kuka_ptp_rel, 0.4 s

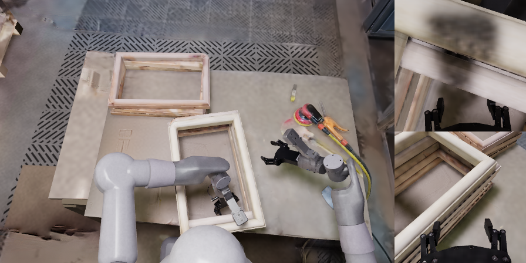R joints 19 58 -10 -99 31 39 58, 476 -230 253, 43 68 -60, 84 -54 0, 71. L joints -91 7 115 -89 -30 10 -55, 280 -83 102, -26 -23 -94, -56 83 -5, 70. Camera 64 34 1314, 41 2 -91, 5 -100 0

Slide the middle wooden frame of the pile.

R: GRIP(70.6)
L: PTP_REL {A1 1.17, A2 0.27, A3 -1.18, A4 -0.85, A5 1.12, A6 1.22, A7 -0.49}
L: GRIP(70.6)
